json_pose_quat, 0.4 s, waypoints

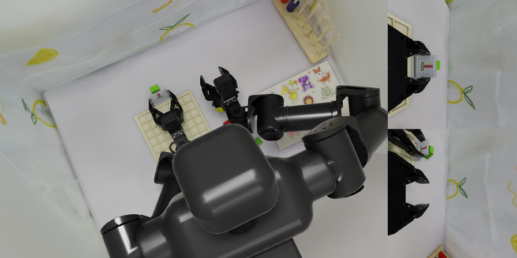R 337 -129 120, 82 2 -58, 3 -100 0, 58. L 353 57 41, 94 2 -34, 3 -100 1, 62. Camera 151 21 1453, 4 -2 -100, -42 -91 0
{"right": {"position": [0.337, -0.129, 0.120], "rotation": [0.005, -0.887, -0.014, -0.461], "gripper": 0.058}, "left": {"position": [0.353, 0.057, 0.041], "rotation": [0.005, -0.819, -0.013, -0.573], "gripper": 0.062}}

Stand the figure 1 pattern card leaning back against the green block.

{"right": {"position": [0.337, -0.130, 0.120], "rotation": [0.004, -0.887, -0.014, -0.461]}, "left": {"position": [0.360, 0.057, 0.034], "rotation": [0.006, -0.819, -0.013, -0.574], "gripper": 0.056}}
